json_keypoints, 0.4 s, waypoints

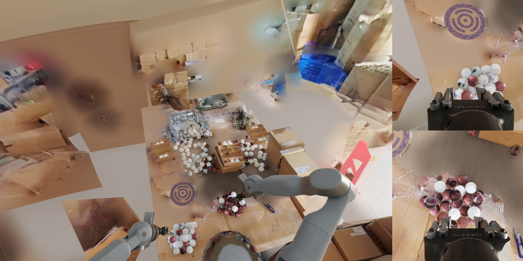R 453 -223 152, 20 6 -98, 40 -92 2, 47. L 307 245 179, 33 -21 -92, -17 -97 16, 46. Camera -51 68 1310, 70 -4 -71, -8 -100 -2
{"right": {"points": [429.6, -231.2, 269.0, 440.1, -192.9, 150.9, 466.8, -254.0, 152.3]}, "left": {"points": [267.8, 270.2, 289.4, 301.6, 213.5, 184.0, 312.6, 277.3, 173.6]}}

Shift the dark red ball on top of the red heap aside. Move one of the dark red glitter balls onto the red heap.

{"right": {"points": [487.8, -191.8, 248.4, 475.9, -161.1, 128.3, 505.0, -220.6, 128.5]}, "left": {"points": [288.4, 219.0, 246.6, 294.2, 176.4, 129.8, 300.6, 242.1, 124.9]}}
